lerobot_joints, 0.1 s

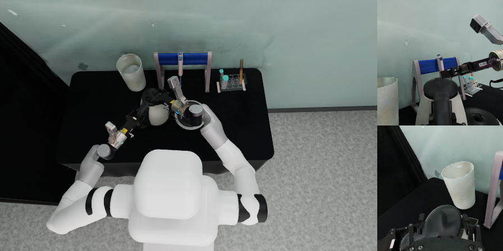R joints 32 11 -41 -93 50 35 -2, 513 144 248, 55 79 -26, 72 -61 -33, 69. L joints 21 46 7 -105 -40 -17 -16, 437 216 186, 84 -54 2, -54 -84 0, 34. Camera -26 -49 1210, 37 2 -93, 4 -100 -1
{"right_j1.pos": 32.5, "right_j2.pos": 10.9, "right_j3.pos": -40.8, "right_j4.pos": -92.7, "right_j5.pos": 49.7, "right_j6.pos": 35.3, "right_j7.pos": -2.1, "right_grip.pos": 100, "left_j1.pos": 21.0, "left_j2.pos": 45.7, "left_j3.pos": 7.4, "left_j4.pos": -105.0, "left_j5.pos": -40.0, "left_j6.pos": -17.2, "left_j7.pos": -16.2, "left_grip.pos": 49}

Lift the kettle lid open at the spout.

{"right_j1.pos": 32.7, "right_j2.pos": 10.5, "right_j3.pos": -40.7, "right_j4.pos": -93.1, "right_j5.pos": 50.4, "right_j6.pos": 36.2, "right_j7.pos": -2.0, "right_grip.pos": 100, "left_j1.pos": 21.1, "left_j2.pos": 46.0, "left_j3.pos": 7.6, "left_j4.pos": -105.4, "left_j5.pos": -40.1, "left_j6.pos": -16.3, "left_j7.pos": -16.1, "left_grip.pos": 0}
